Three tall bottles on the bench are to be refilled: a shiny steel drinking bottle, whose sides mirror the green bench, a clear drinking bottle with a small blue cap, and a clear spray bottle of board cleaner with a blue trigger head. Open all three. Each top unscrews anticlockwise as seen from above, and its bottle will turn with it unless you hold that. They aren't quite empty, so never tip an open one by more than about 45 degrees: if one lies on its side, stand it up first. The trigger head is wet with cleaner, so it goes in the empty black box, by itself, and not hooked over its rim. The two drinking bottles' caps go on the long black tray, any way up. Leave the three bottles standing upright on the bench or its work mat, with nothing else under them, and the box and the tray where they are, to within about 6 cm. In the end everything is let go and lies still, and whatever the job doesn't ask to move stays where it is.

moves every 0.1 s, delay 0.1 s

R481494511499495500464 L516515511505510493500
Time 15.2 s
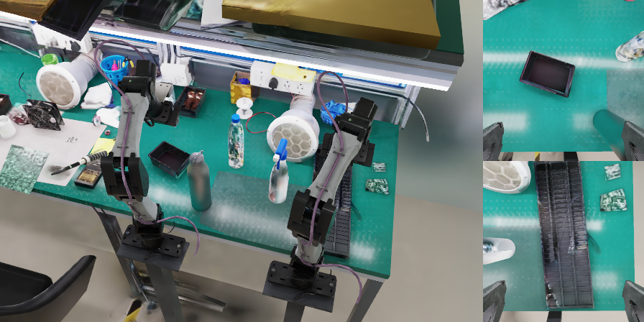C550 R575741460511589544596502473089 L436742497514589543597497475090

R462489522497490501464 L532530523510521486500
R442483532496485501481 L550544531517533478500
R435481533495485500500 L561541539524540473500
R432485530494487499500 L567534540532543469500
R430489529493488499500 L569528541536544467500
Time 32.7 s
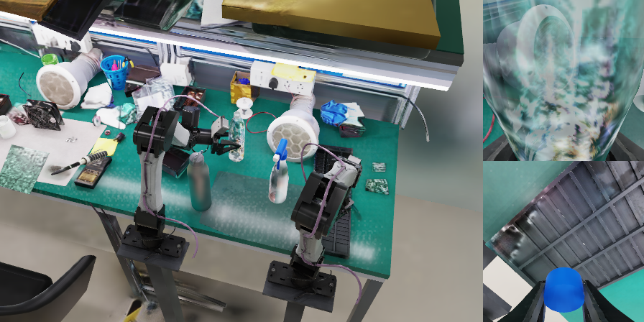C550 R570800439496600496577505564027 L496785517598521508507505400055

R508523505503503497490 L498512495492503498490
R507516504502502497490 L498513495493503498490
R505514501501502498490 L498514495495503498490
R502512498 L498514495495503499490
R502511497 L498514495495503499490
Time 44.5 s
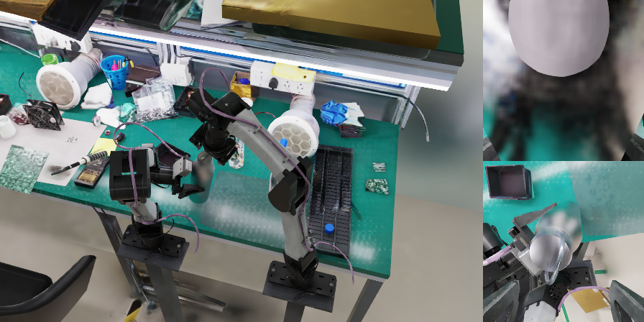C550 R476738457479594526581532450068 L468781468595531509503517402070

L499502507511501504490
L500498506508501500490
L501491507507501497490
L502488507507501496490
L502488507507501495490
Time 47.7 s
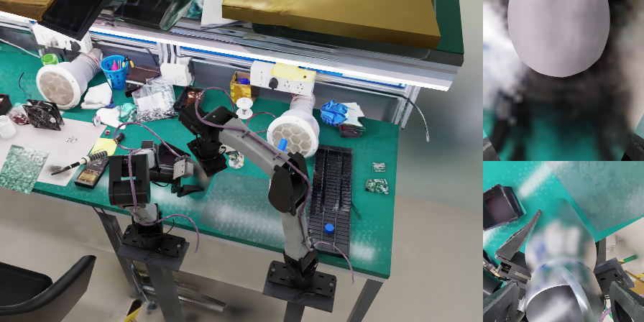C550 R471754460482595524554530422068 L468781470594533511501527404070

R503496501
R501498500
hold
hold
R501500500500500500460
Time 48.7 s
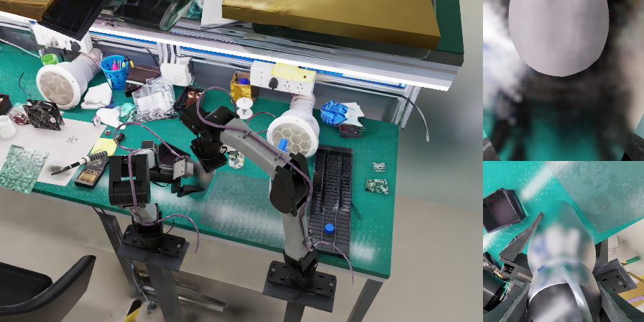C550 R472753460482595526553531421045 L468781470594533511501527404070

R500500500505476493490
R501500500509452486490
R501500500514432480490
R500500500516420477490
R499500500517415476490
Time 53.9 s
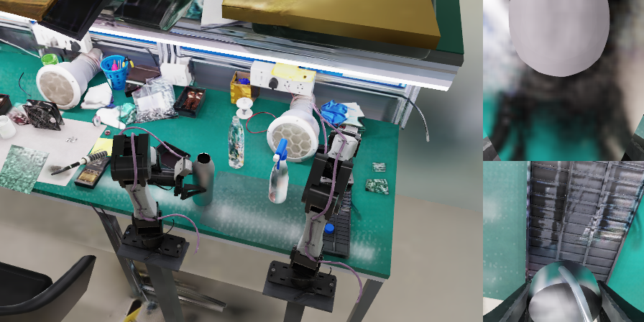C550 R574793461498600500600502494045 L469785471598520506505506400070

R508544495 L499500495493497492490
R506530496 L499500494495497494490
R505522496 L499498494497498495490
R504516495 L499499494497498495490
R502514491497501499490 L499501494496498495490
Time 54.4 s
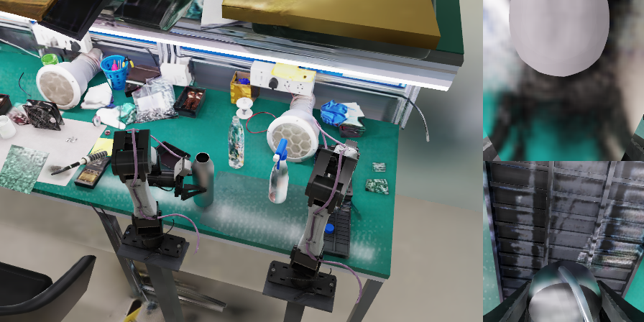C550 R575804462499600503600501494045 L469786471598517506506503400070

R500513488496501500490 L499503494496498495490
R500512486495501500490 L499503494497497496490
R500510486495501500490 L499503495497497496490
R499508486495501500490 L499503494497497496490
R499507485495501501490 L499501494497498496490
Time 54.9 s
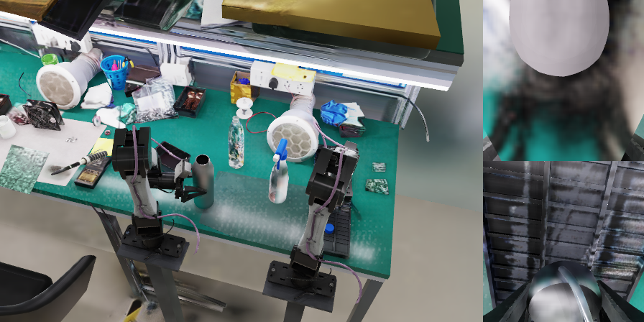C550 R576806463500600504600501494045 L469788471598516506506503400070

R499507484494501501490 L499501494496498496490
R499507484494501501490 L499501493496498496490
R499506486495501501490 L499501493496498497490
R499503489496501501490 L499501493497498498490
R500501493 L499501493497498498490
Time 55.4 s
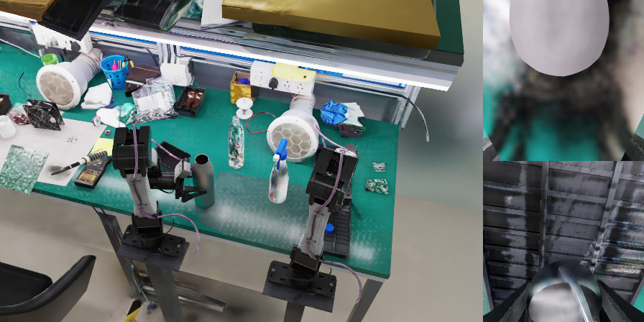C550 R575808460499600501600501493045 L469788471599514507507502400070

R500500497 L499500493497499498490
L500500494497499499490
L500500496
L500500497
hold
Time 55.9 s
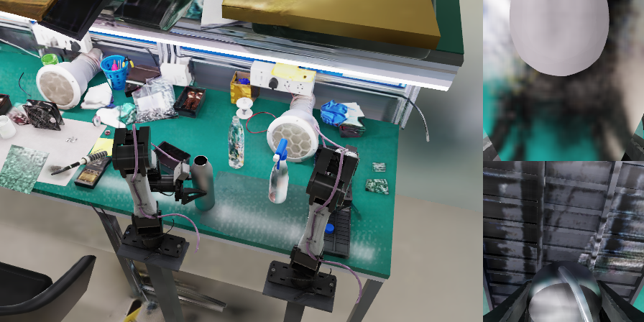C550 R575808459498600499600502493045 L469788469599512508508499400070

hold
hold
hold
hold
hold
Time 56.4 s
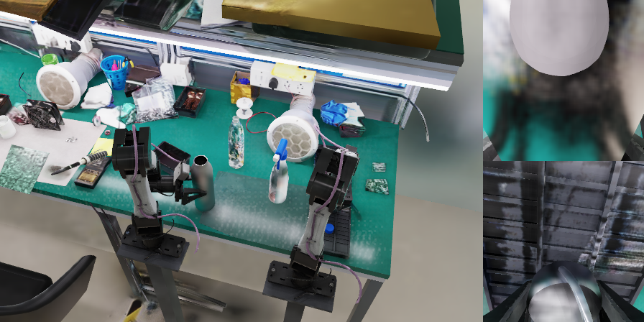C550 R575808459498600499600502493045 L469788469599512508508498400070

hold
hold
R500499501500500499540 L500501501501501501520
R500499501500500499540 L500501501501501501520
R500499501500500500538 L500501501500501501518
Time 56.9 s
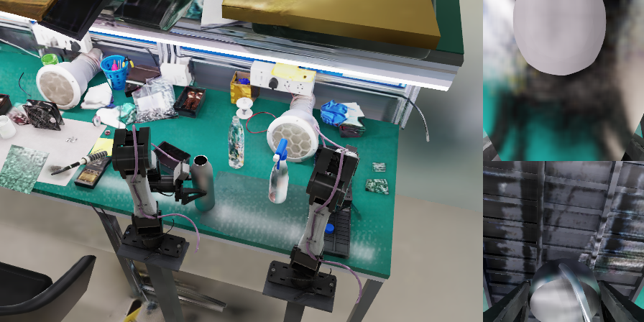C550 R575808459498600499600501493082 L469786470599510509509499400088

R500499501501500500506 L500506499500501504500
L500509498499501504500
L500509498499501504500
L500509497499501504500
L500509497499501504500
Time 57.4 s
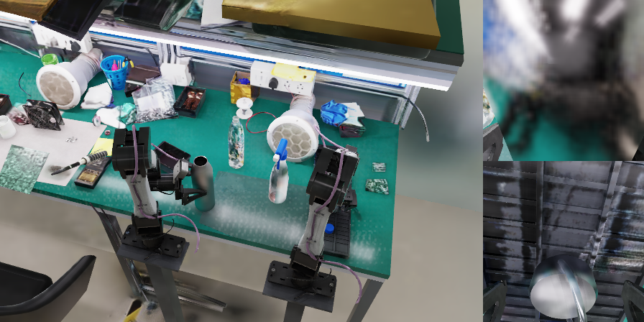C550 R575808459499600499600501493088 L469786470599509509509500400089

R500489501 L496507497498500507500
R500480500 L492505497497499509500
R501467501 L486499496497498513500
R501458502 L482492497499497517500
R500454500 L477484496499497521500
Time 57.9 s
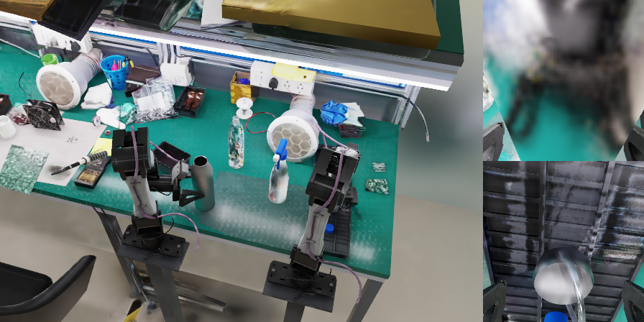C550 R576802460499600500600501493088 L465788470597522512512499401089

R498455496 L474480492496497524500
R497457493 L469475488492496528500
R497457493 L467470483489495531500
R497457493 L465464478487495532500
R496456493 L465461474484494532500
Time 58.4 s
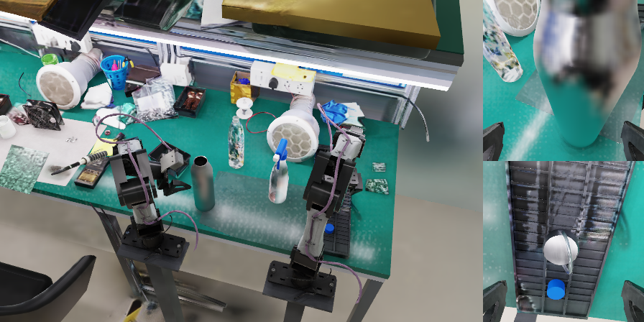C550 R576786462499600501600501493088 L452775471581554521520509402089

R487446496508499496500 L478471477486497523500
R477436499517498491500 L492481481489502514500
R465423499528496487500 L502487487493506507500
R457415501535495485500 L506483495497509505500
R453418500539495487500 L510477501502512505500
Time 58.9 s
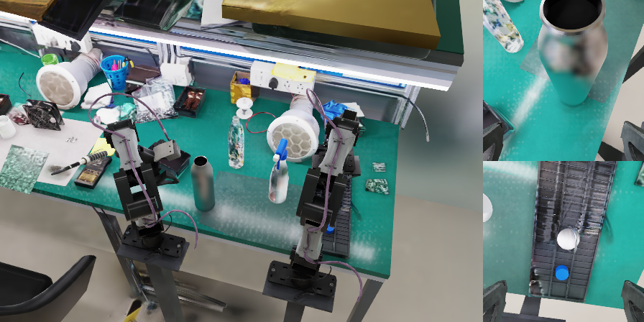C550 R567761462509596525600491499088 L447766467568572516517506402089

R452423499541495489500 L512474503505514505500
R447433506543494493500 L516471503507517506500
R442440512544493496500 L519469503508518506500
R434458523540493499500 L522468502508520507500
R430468532537494501500 L522470500508519506500
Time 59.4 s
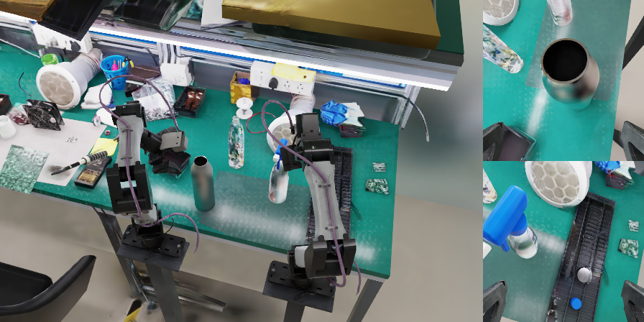C550 R540736459506570571597478513088 L454755470565576508491518402089

R427484534533498503500 L522473499507519506500
R426493533532502506500 L522476498507518506500
R429508524531507510500 L524478499508519506500
R434517517531511514500 L525478500508520506500
R454531508530516517500 L527481503509520506500
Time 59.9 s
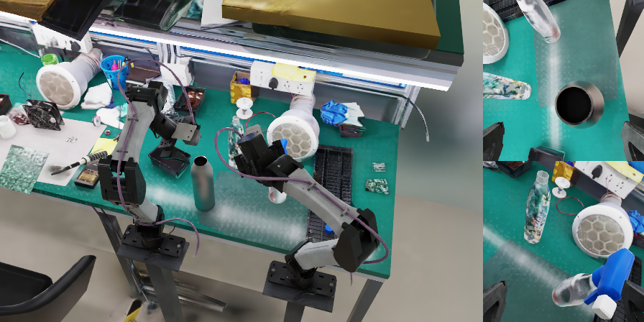C550 R506747465497550587593469521088 L465745470560580499463527411089

R470539504529520519500 L528484505509521506500
R497547500527523520500 L529488506510521506500
R513550497526525520500 L529490507510521506500
R533547496525526522500 L532493509512522506500
R541544495525525523500 L535495510513523506500
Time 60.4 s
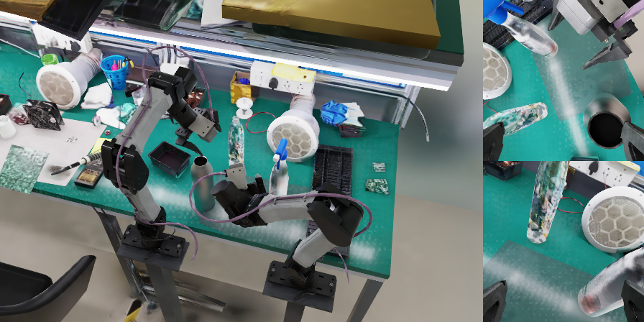C550 R504778463513531594595469497088 L478740473553584491438532428089

R548538499523525524500 L540497512515525506500
R550533503521524525500 L543499514516526505500
R543521510518522526500 L540501514516524505500
R535514513517519526500 L535503513515521504500
R517499511516512523500 L521502510511514502500
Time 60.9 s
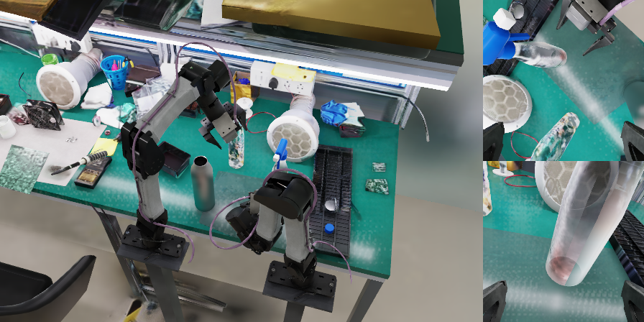C550 R524800462535523591593480470088 L495741477544589489417535456089

R506491507513507517500 L510500507508508501500
R500486503511503513500 L503498505505504500500
R499488502508502509500 L503496504504503499500
R501490501507502507500 L504496503504503499500
R502492500505502505500 L504497503503502499500
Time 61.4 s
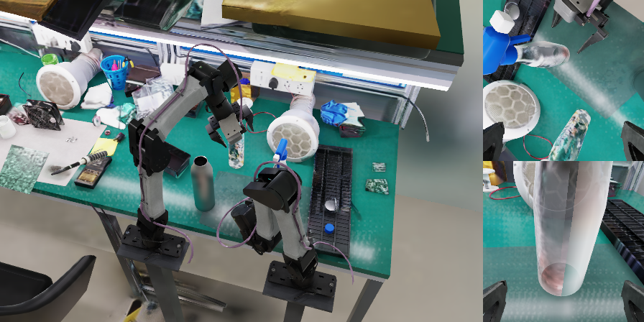C550 R526799464537519591593494464088 L497741478542590491414536463089

R502494499504502504500 L503498502502502499500
R502496499502502502500 L503500501
R502497499 L502500501
R501498499 L502500500
hold
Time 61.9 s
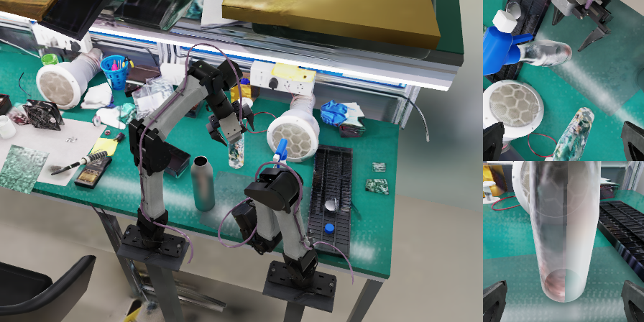C550 R526797464538517591592500462088 L497741479542590492414537465089

R501502499
R500502499
hold
hold
hold
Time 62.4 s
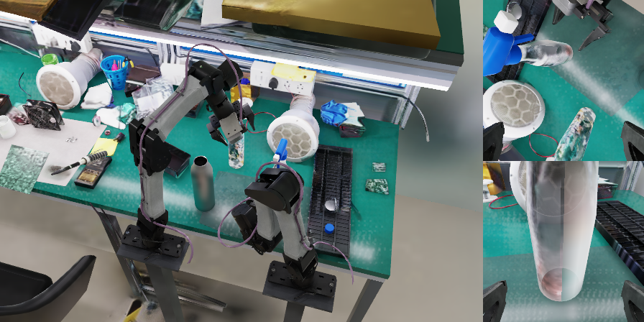C550 R526798464538518591592497462088 L497741479542590492414537465089

hold
hold
R503500513501505500500
R507500526502511500500
R512500535502515500500
R516501535502515498500
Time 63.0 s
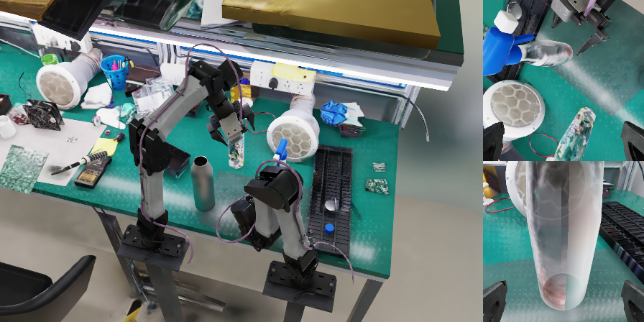C550 R527797470545517588589501454088 L497741479542590492414537465089

R517502527500512497500
R515504521499510496500
R509502513499506497500
R505503507499503498500
R504504502498501498500
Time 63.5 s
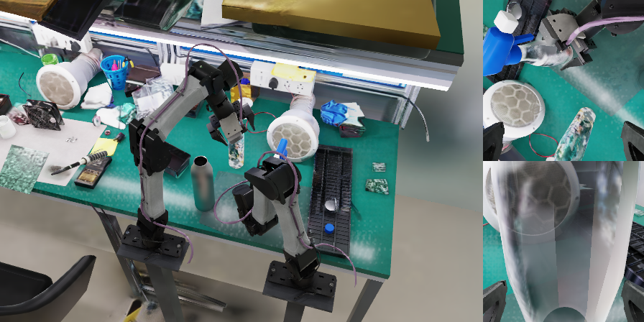C550 R531796478556515582583501444088 L497741479542590492414537465089

R503504502498501498500
R503505502498501498500
R503505502498501498500
R502504502
R501502501
hold
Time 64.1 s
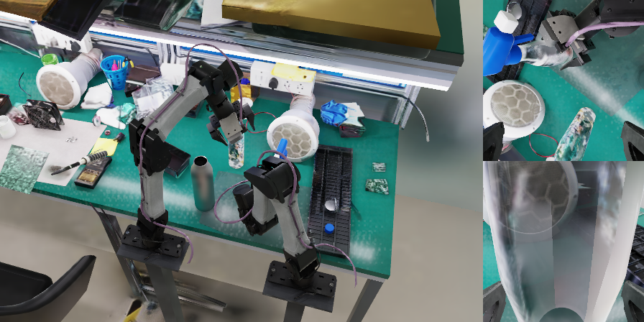C550 R532797478557515581582499443088 L497741479542590492414537465089

hold
hold
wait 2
R499500501500500500460
R500500501500500500460
R500500500500500500460
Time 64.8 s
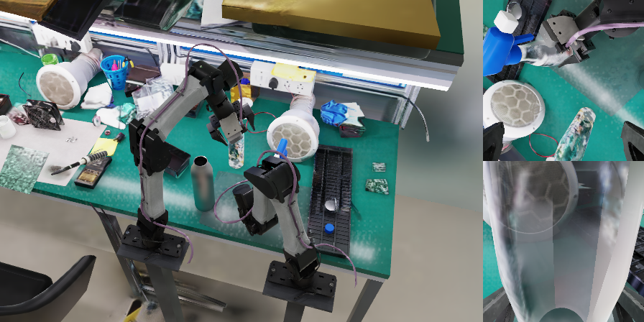C550 R532798478557515581582498443062 L497741479542590492414537465089

R500500500500500500460
R500500500500500500460
R500500500500500500460
R500480500
R500460500
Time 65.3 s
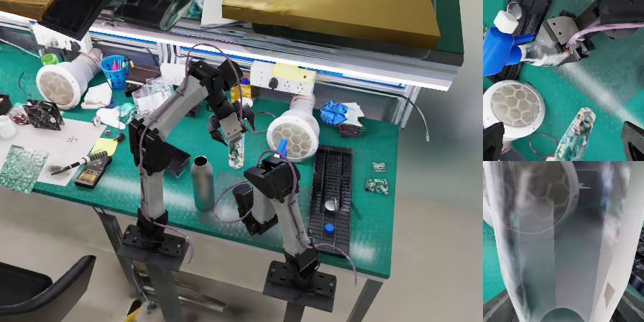C550 R532798478557515581582498443061 L497741479542590492414537465089

R497460499498494496490
R493468498498488493490
R489489496493481486490
R485497496491476482490
R480491500494474484490
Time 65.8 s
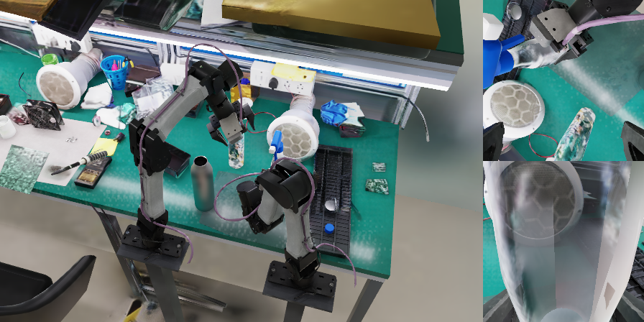C550 R532792476547518586587479456061 L497741479542590492414537465089

R476486503497472486490
R475484504499473489490
R475484503500474490490
R478485504502478494490
R479487504504480497490
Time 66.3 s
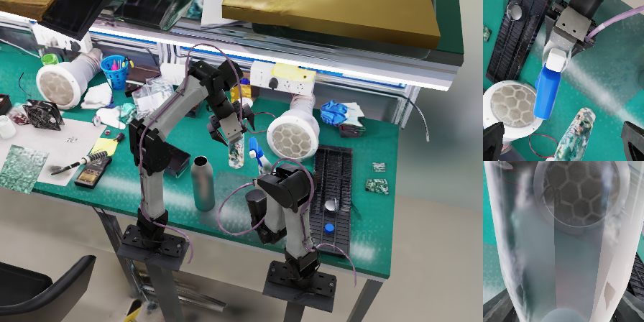C550 R527796474525526594587453490061 L497741479542590492414537465089

R483483506507486502490
R485480506509491505490
R488479506509494507490
R490479506509496507490
R491479505510497508490
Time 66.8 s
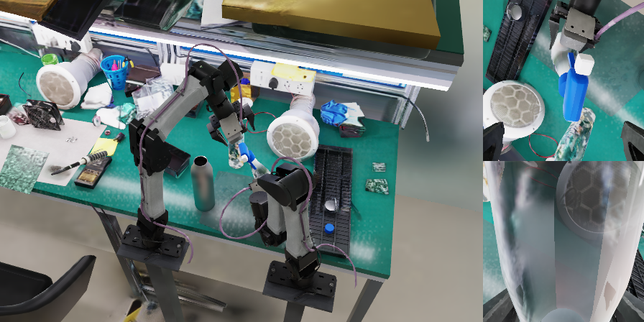C550 R525797474516527595585448500061 L497741479542590492414537465089

R492479505510497508490
R493480505509498508490
R495482504508499507490
R496486503506500505490
R498488502505500504490
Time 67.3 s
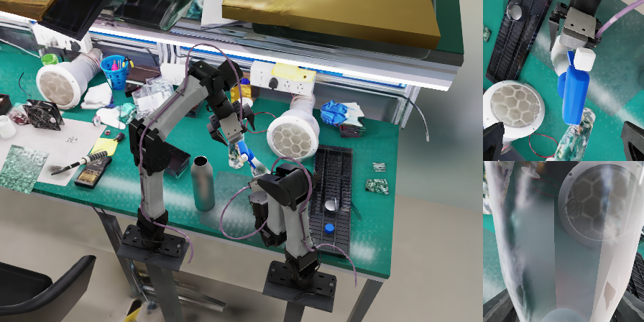C550 R523794475513523597588452500061 L497741479542590492414537465089

R499491502504501503490
R500494501502501502490
R500496501
hold
R501502500
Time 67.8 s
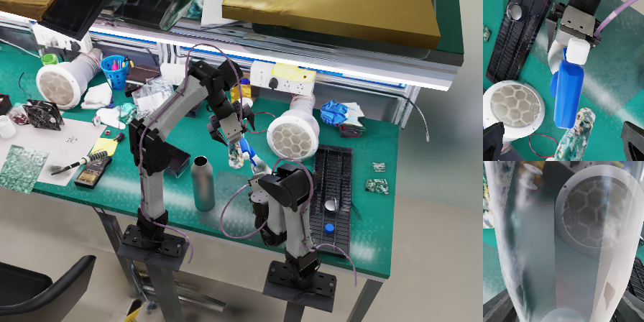C550 R523790475512519597589455497061 L497741479542590492414537465089

R501505499
R501506500
R502505500
R501503500
hold
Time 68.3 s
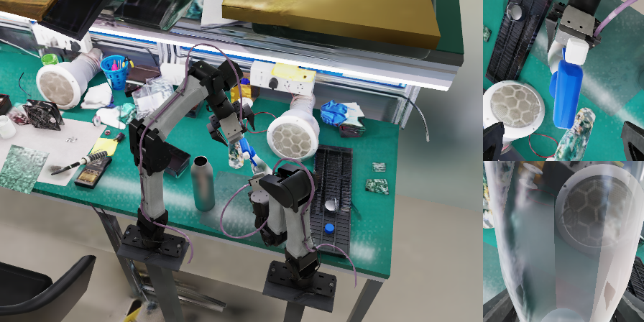C550 R523791475513520597589454498061 L497741479542590492414537465089

hold
hold
hold
hold
hold
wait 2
